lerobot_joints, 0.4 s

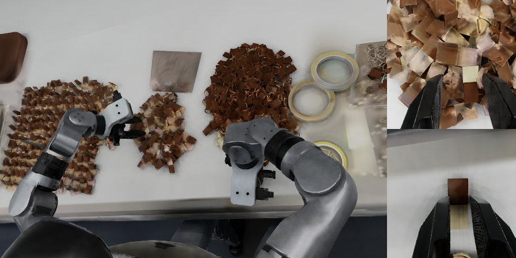R joints -76 -41 88 13 -5 -41 72, 185 -84 13, -36 -1 -93, -1 100 -1, 15. L joints -49 73 -45 9 -29 32 -60, 301 212 58, 20 -42 -89, -89 -46 2, 32. Camera 133 -208 705, 23 38 -90, 11 -93 -36
{"right_j1.pos": -75.9, "right_j2.pos": -41.2, "right_j3.pos": 88.2, "right_j4.pos": 12.7, "right_j5.pos": -4.6, "right_j6.pos": -40.5, "right_j7.pos": 72.1, "right_grip.pos": 18, "left_j1.pos": -49.4, "left_j2.pos": 72.9, "left_j3.pos": -44.7, "left_j4.pos": 9.4, "left_j5.pos": -29.0, "left_j6.pos": 31.9, "left_j7.pos": -59.8, "left_grip.pos": 39}

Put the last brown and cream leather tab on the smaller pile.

{"right_j1.pos": -78.1, "right_j2.pos": -43.4, "right_j3.pos": 87.7, "right_j4.pos": 8.7, "right_j5.pos": -1.4, "right_j6.pos": -38.1, "right_j7.pos": 73.7, "right_grip.pos": 6, "left_j1.pos": -50.2, "left_j2.pos": 75.6, "left_j3.pos": -45.0, "left_j4.pos": 8.1, "left_j5.pos": -27.3, "left_j6.pos": 28.5, "left_j7.pos": -63.3, "left_grip.pos": 39}
